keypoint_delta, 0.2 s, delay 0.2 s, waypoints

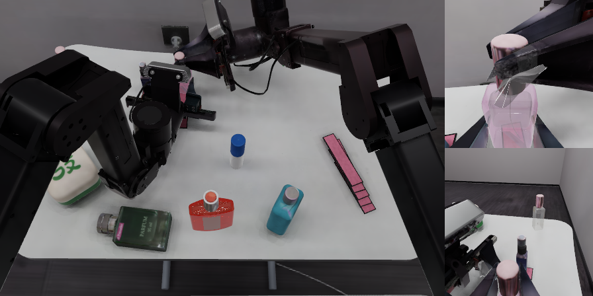R -71 591 487, -98 11 -19, -19 1 98, 18. L -77 653 482, 21 18 96, 98 0 -21, 39. Camera 691, 1 89 45, 100 -1 0

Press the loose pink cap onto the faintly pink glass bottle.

R501518496497505516503507491 L499500500489499503512498498
